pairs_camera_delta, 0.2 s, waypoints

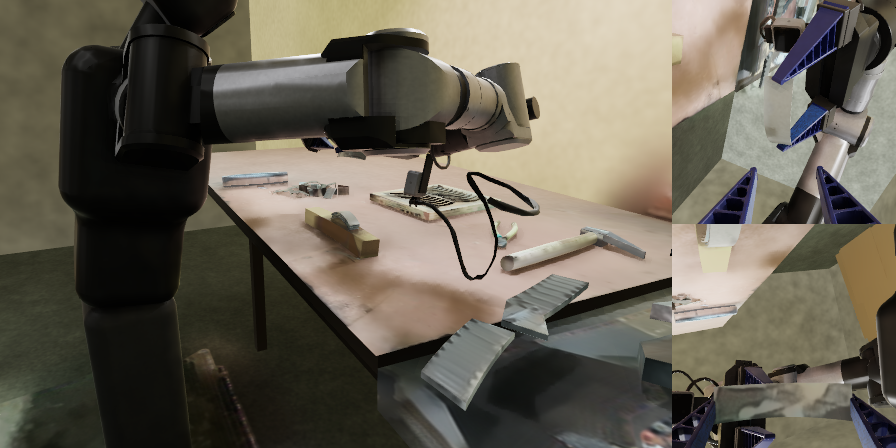R 35 -135 889, -75 19 64, -64 4 -76, 86. L -2 -174 941, 40 49 -77, 37 -86 -35, 41. Camera 328, 0 -95 -30

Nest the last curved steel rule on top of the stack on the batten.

R: position x=-2 y=-5 z=+2 rotation rx=+4.3 ry=-1.1 rz=+5.1 grip=-41 | L: position x=+0 y=+0 z=+0 grip=+1
